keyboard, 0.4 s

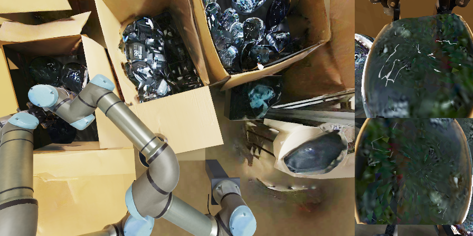R -533 771 1, -32 95 -3, -44 -12 89, 45. L -639 770 -52, 42 86 28, 44 7 -89, 61. Camera 1089, 1 99 -13, 100 -1 0

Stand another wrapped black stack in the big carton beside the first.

R> f22 x1 L> f22 x1
